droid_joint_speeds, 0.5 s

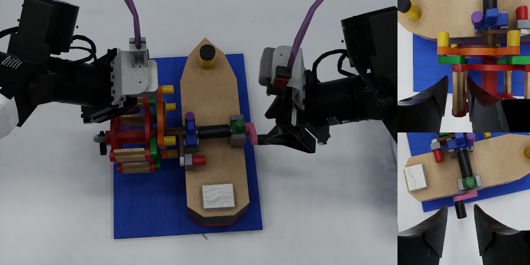R joints 17 87 72 -47 -48 -53, 288 -101 177, 7 81 -59, 99 -11 -3, 37. L joints -18 92 71 -37 41 59, 336 102 152, 18 -75 -64, -98 -8 -18, 24. Camera 4 4 860, 37 0 -93, 2 -100 1

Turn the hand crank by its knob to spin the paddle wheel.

[0.02, 0.04, 0.02, -0.05, 0.01, -0.32, 0.55, 0.00, 0.00, 0.00, 0.00, 0.00, 0.00, 0.72]
